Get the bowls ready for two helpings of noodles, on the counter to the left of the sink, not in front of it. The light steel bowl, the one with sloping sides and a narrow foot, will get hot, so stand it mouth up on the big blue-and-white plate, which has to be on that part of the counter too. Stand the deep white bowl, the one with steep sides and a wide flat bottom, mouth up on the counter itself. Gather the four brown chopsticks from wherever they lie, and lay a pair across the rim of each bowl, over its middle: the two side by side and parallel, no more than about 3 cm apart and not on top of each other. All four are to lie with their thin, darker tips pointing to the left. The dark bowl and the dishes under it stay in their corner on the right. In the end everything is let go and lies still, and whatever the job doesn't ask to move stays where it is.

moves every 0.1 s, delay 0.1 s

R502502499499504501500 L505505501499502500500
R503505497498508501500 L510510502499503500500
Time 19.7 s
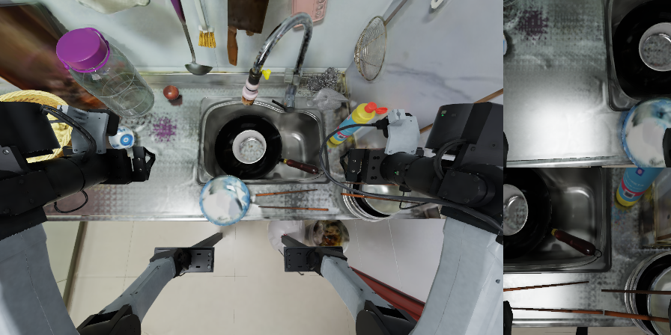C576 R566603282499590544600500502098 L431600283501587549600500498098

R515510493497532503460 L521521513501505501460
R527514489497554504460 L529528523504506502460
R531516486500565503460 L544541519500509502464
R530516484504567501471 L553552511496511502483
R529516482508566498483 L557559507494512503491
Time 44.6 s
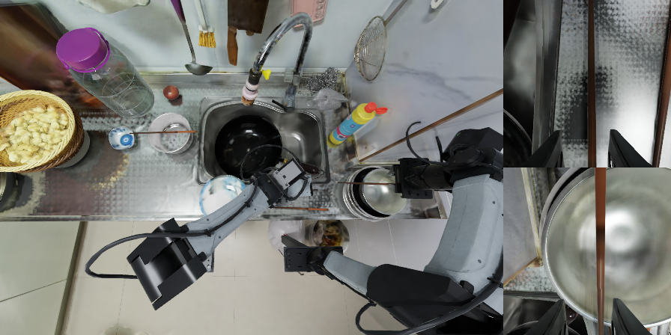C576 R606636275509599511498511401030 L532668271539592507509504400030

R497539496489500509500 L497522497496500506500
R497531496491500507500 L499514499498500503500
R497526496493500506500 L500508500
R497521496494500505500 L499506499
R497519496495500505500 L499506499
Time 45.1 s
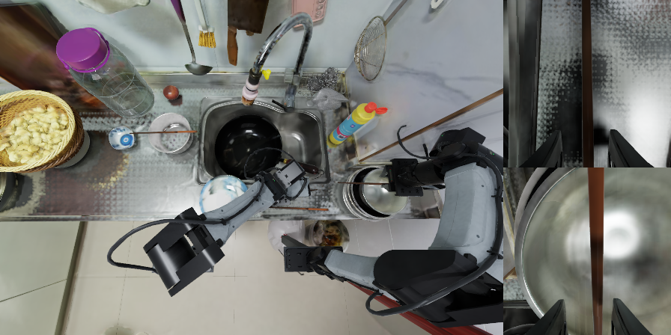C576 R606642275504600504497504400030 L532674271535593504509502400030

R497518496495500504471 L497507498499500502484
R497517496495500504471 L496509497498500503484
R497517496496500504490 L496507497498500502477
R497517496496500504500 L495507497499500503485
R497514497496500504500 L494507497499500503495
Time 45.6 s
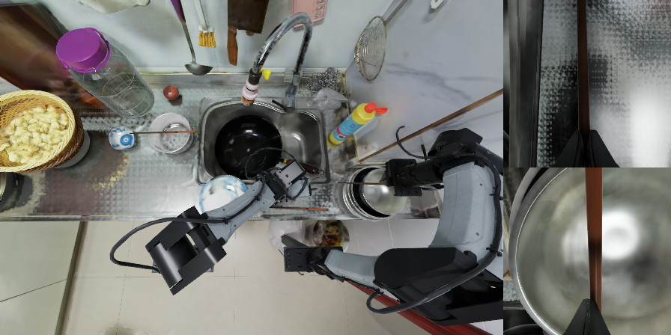C576 R605645274501600501497501400000 L533675271536593504508501400005

R499509499 L494507497499500503495
R500504500 L494507497499500503495
L494507497
L494507497
R500497501502500499500 L494503497
R500494501 L493500497500500502495
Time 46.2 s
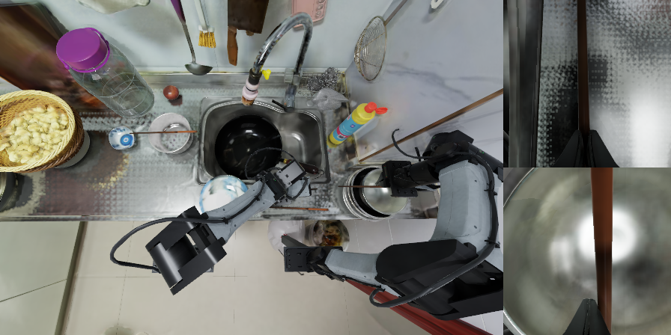C576 R605647274500600500497500400000 L533675271536593504508501400005

R500484500505500497500 L494489497501500499495
R500474501508500494500 L495479497503500498495
R500465501511500492500 L495469498504500496495
R500460501512499491500 L497459499506499493495
R500466501510499492500 L499459501507500492495
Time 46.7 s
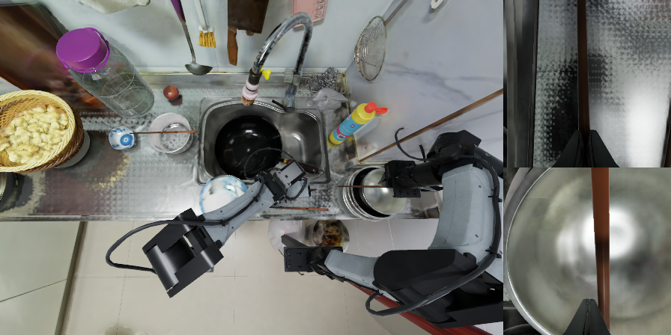C576 R605641274505600506497506400000 L532671270537593505508502400005

R501473502508499494500 L499466500505499494495
R501480503506500496500 L497478499503499496495
R501482503505500496500 L497485499502499498495
R501483503505500496500 L497486499502499498495
R501483503505500496500 L497486499502499497495
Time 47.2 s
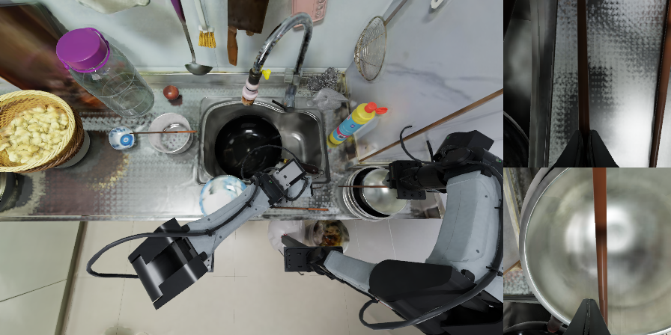C576 R605639273507599509497509400000 L532666271540591507508504400005

R501483503505500496500 L498486500503499497495
R501483503505500496500 L497486500502499497495
R501484503505500497500 L499487501502499497495
R502489503503500498500 L500492500
R501495502 L499498500
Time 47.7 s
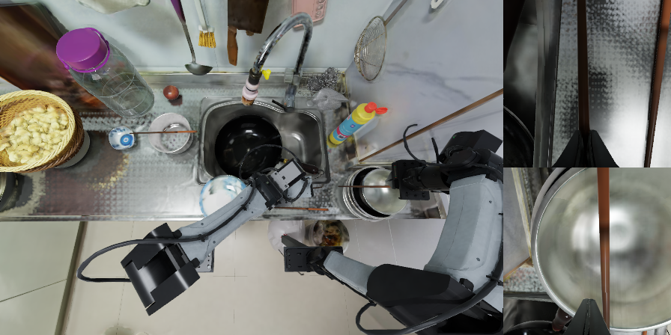C576 R605635274510599513498513401000 L532662270542590509508506401005

hold
hold
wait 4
R499502498 L496495503500497500495
R499503497 L491490505499493501495
R499507495499499501530 L470480507493477506495
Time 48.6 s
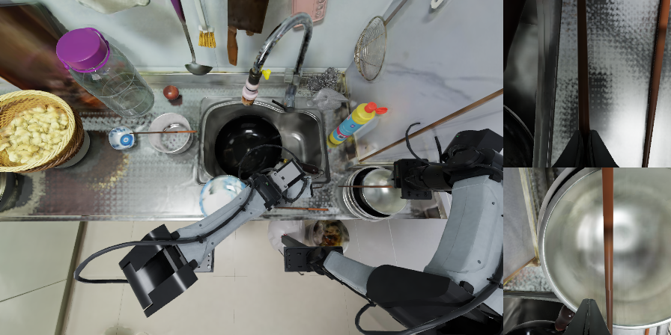C576 R605634274510599513498514401000 L531662270542590509510506401005

R499511494498498502530 L450472508487461510495
R499517492496498503518 L446458528490448505495
R498522491494499505500 L453446546497442499495
R497526493493499506500 L449453553500437498495
R498530494492499506500 L441466552499433499495
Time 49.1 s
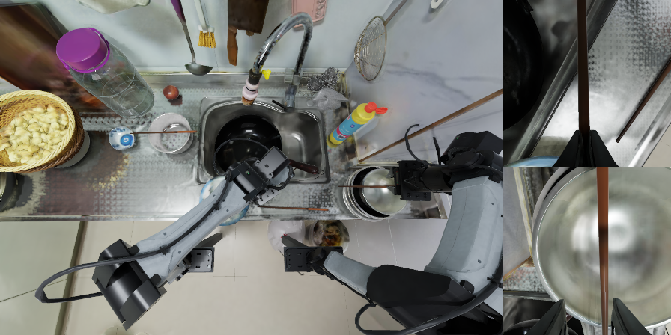C576 R605636273509599512498512401030 L509649277525596514563495423005

R497534494491499507500 L431481549498430500495
R498534495490499507500 L426488547498428501495
R498530495491500506500 L424489545499427501495
R498528495492500506500 L423489545501426502495
R498523495494500505500 L422493544501426502495
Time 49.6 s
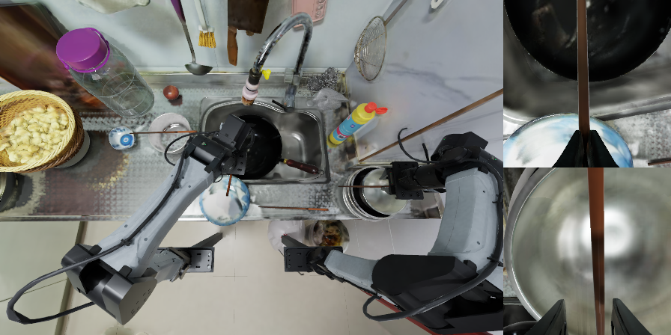C576 R605643273503600505498505400030 L479644295504597524600495504005

R498521495494500504500 L421500543500427504495
R498518495495500504500 L420503540500428505495
R498517495496500503500 L421503539502429506495
R498515495496500503500 L421501540504433507495
R498515494496500503500 L422501541505436508495
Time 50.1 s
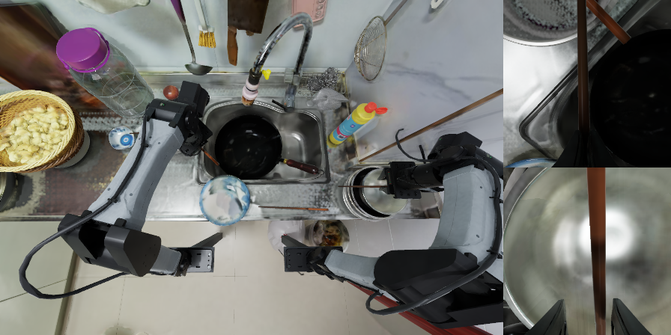C576 R605644273501600503498503400030 L448643311480597515557499582005

R498515495496500503471 L430505543506446508495
R498513495497499502471 L438510544507455507495
R499508497498499501491 L455518535504470506495
R499507497 L467524526501480505495
R499507497 L481527513496489504495
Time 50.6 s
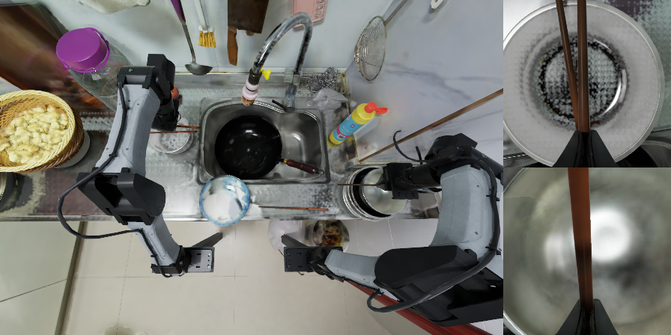C576 R605646272500600502498502400006 L427646327469595508506494600005

R499507497 L488528506494494503495
R499507497 L491523502494496503495
R499506497 L491518501495498503495
R499506497 L491512501496498503495
R499506497 L492510501497499503495
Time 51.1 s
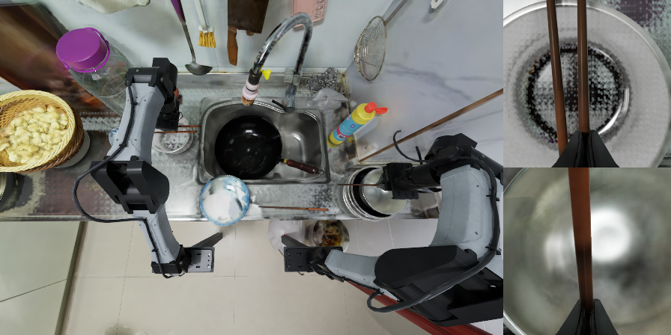C576 R605646272500600502498502400006 L426651328468595504503497600005

R499506497 L492510501497499502495
R499506497 L492510500496499502495
R499506497 L492510500496499502495
R499506497 L492510501497499502495
R499507497 L493509500497499502495
R499506497 L495504500
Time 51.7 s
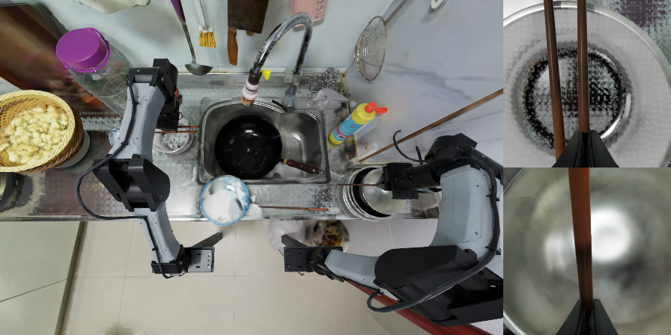C576 R605646272500600502498502400006 L425654328467595501502499600005

R499506497 L497500500
R499506497
R499506497
R499506497
R499507497
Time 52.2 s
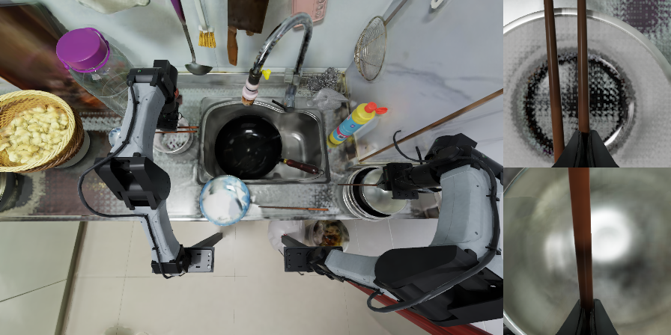C576 R605646272500600502498502400006 L424654328466594500501500600005

R499506497
R499503497499500500496 L501503500
R499500497500500500496 L501505500
R499490497503502497496 L500505500499500500514
R499481497506505495496 L501505498498500500508
R489472496509509494496 L501491499502500500505
R479463496511513493496 L500477501506500500500
R460465495511514495496 L501478501506500500500
R443472495509514498496 L501478501506500500500
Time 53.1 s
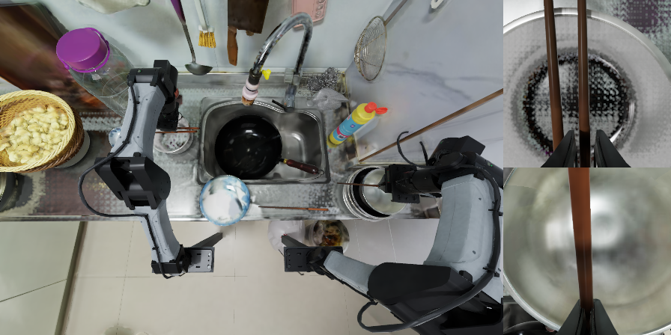C576 R597638271506599511490512401006 L424654328466594500501500600014

R430482496508511502496 L501476501507501500500
R425486498508509503496 L502473502507503499500
R425491503510505504496 L506467501507510498500
R426496507511502504496 L509464501506516496500
R433511510511501505496 L518461499504529494500
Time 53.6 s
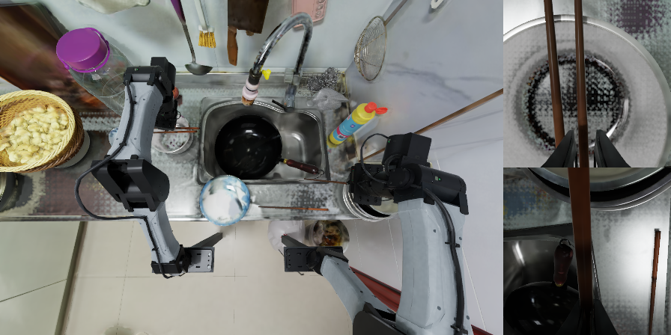C576 R568636273503598521491521403006 L424649329467594505507497600014

R437524510510500506496 L526462496502539491500
R446543497504500506496 L535466491499551491500
R452555487499499505496 L541470487498559490500
R464558478492499502496 L543474484498561492514
R472555476489499500496 L546475483500562492514
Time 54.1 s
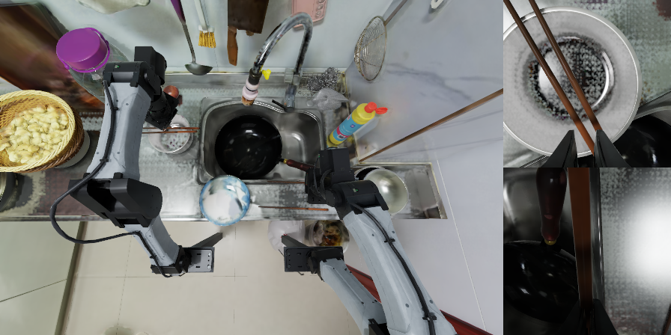C576 R545656274494597525498525403006 L432638326482597518556495583020

R483548480486499497496 L543478484501554494507
R490541484485500495496 L539479484503545494500
R495529492487501495496 L531484488503532495500
R498521497490501496496 L525487490503523496500
R499512501494501497496 L519490493503515496500
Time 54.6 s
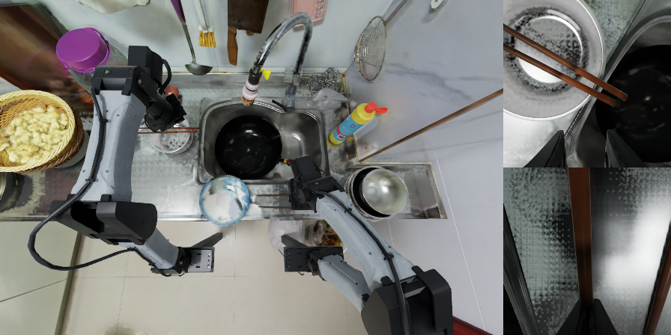C576 R540675266499600500500500400006 L440633321496597522588493547027

R498504505498500498496 L517492494503510497500
R497498508 L515491495503507497500
R497499507 L514491496503506497500
R497498507501500499514 L513490496503505497500
R498499507501500499509 L513490496503505497500
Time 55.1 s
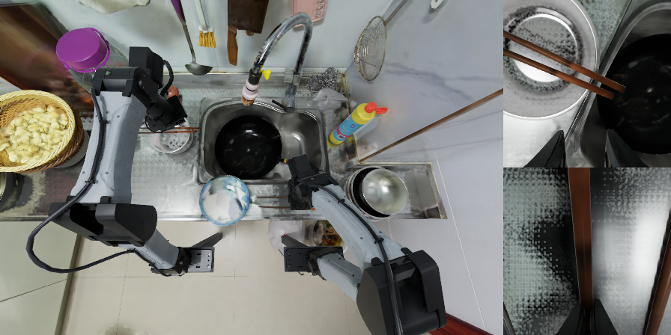C576 R540675266499600498500499400008 L442633321497598522590493543027

R498498507502500499506 L511492497503504497500
R498499507 L507495498502502498500
R498499506 L503500499
R498499506 L501502500
R498499506
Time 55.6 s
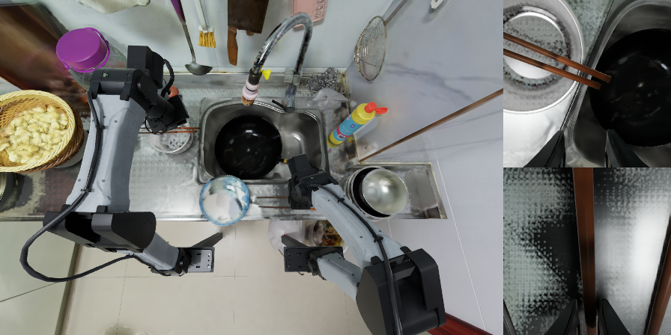C576 R540675266499600498500498400014 L444630320501597525591489540027

R498498506
R498499506
R498499506
R498499506
R498499505
R498499506
R498499505
R498499505
R498499506
R498499506
R498499505
R498499505
R498499505
R498499505
R498496506 L500504495499503498500
R498494506504500500500 L500507490497505497500
R498487504507498501500 L509512477497520488500
R499480502510497502500 L516511468500534480500
R507470495513497504500 L512514454503537474500
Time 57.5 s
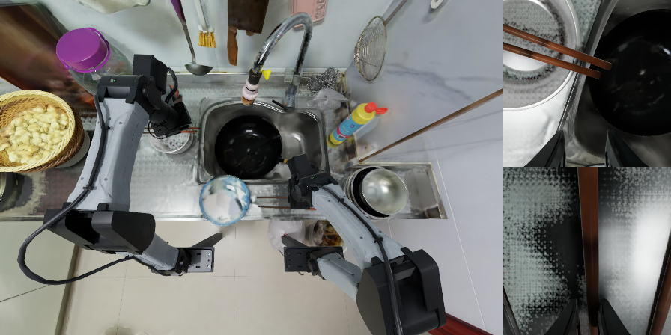C576 R540674267498600502500502400014 L447637314512598518595484527027

R516466488514496504500 L506516446505535471500
R531464484515500503528 L502520440509529470500
R543464482515504503528 L502522441514524468500
R553463484517509500514 L500524437517515469500
R557462486519512498500 L499524436519507470500
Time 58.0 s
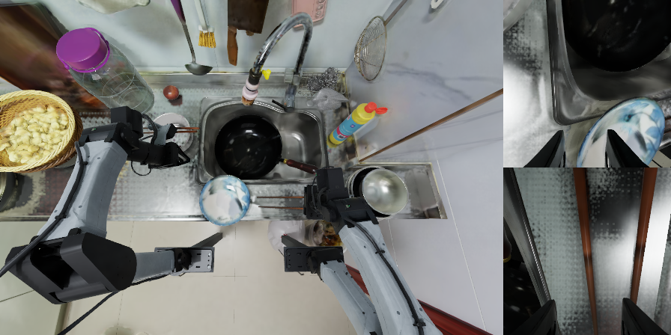C576 R554659262496597524490524403042 L444651289550586513586449500027

R560461487520514493500 L501523440517499473500
R562460487520515490500 L504523446515494476500
R564459485517516486500 L509517461510493481500
R565455485515517484500 L511512473506494485500
R559457486511514484500 L509503489505498490500
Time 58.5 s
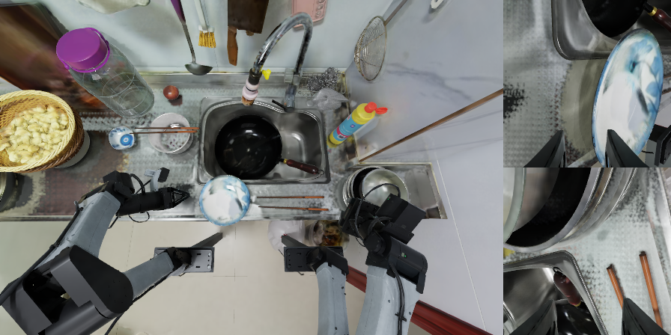C576 R583645255521587544464548420042 L444663265570567524569427502027

R553462487508512486500 L507499497504500493500
R537475491504507491500 L504497502504500495500
R526484496501503496500 L503498501502500496500
R513490501500499498500 L503498501501499496500
R507490504501498498500 L502499501501499496500
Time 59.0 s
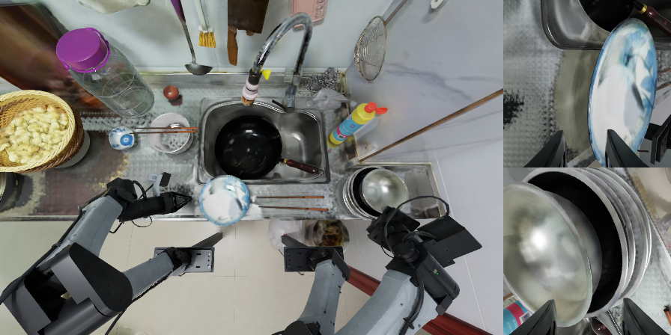C576 R598640250533585541456553427042 L445664264572564525567425500027

R504488505502498497500 L502498501501499496500
R503486505503498497500 L502498501501499497500
R503485504503498496500 L501498501
R503484504503498496500
R503484504503499496500
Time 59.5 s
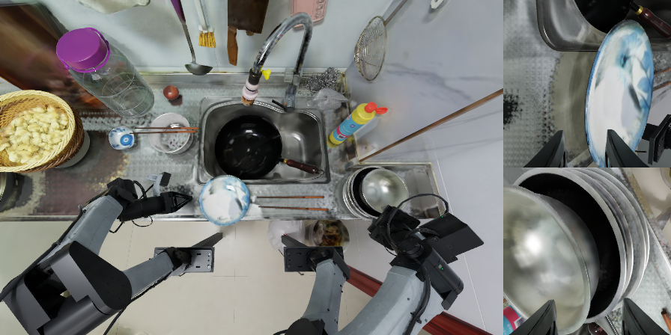C576 R599641250532586541456551426042 L446663265574563526565424499027

R503484504503499496500
R501489502503499497500
R500494501
R499497501
R500497500
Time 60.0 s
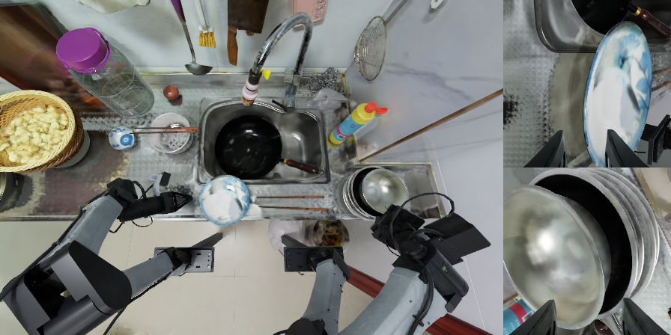C576 R599639251533584543458554427042 L446663265574562526565424499027

R500498499
hold
hold
hold
hold
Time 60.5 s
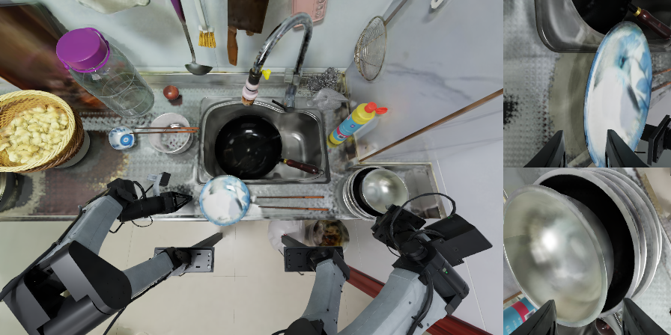C576 R600638251534584543459555427042 L446663265574562526565424499027

hold
R500503501499500501500 L502502499499501499500
R501505502498500502500 L504503499498502499500
R503511505497499504500 L510507499496505498500
R504514507496498506500 L514509499494508497500
R505520509494498508500 L520512499492512496500
R505522511493497509500 L520512501492513496500
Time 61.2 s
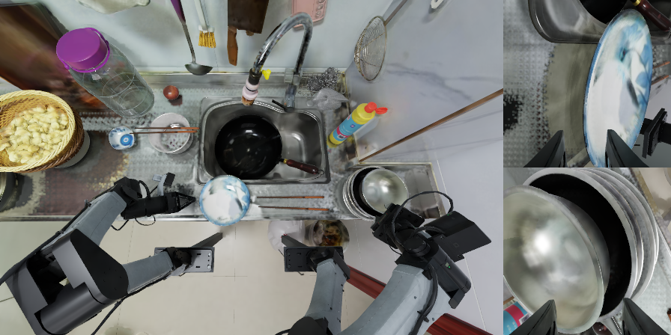C576 R600642252529587540456549425042 L450667263579560516560420502027

R504520510494497508500 L516510505494512498500
R502517509495497506500 L512507507496510500500
R502510508497498503500 L507504507498507501500
R501507507498498502500 L504503507499505501500
R501504505499499501460 L501501508500503501500
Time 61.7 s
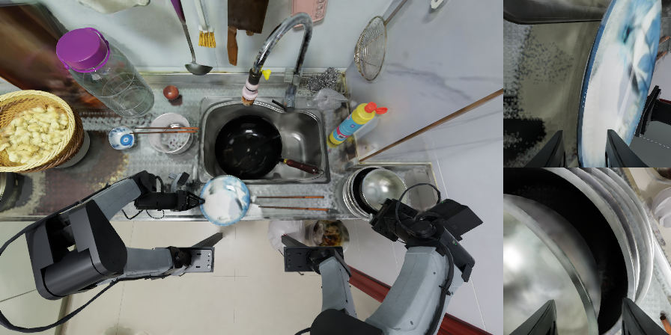C576 R601649254519592534453538421030 L456670262582557501557418502027

R501502504499499501460 L500500507501503502500
R501501504499499500483 L499499507502502502500
R500501504 L499499507502502502500
R500501503 L499499507502502502500
R501501502 L499499507502502502500
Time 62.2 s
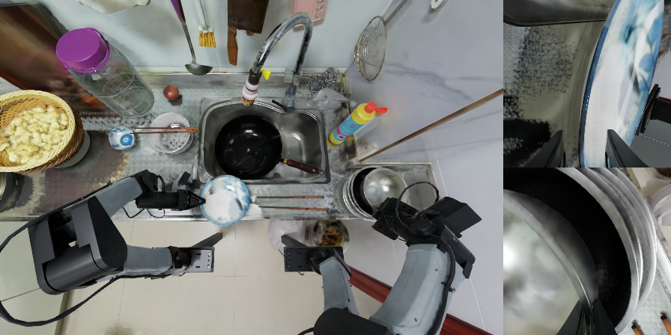C576 R601649255518592534454538420005 L456671263582557501557418501027

L499499505501501502473
L499500503500501501473
L499500501500500501491
L499501500499500501495
L499501500499500501495
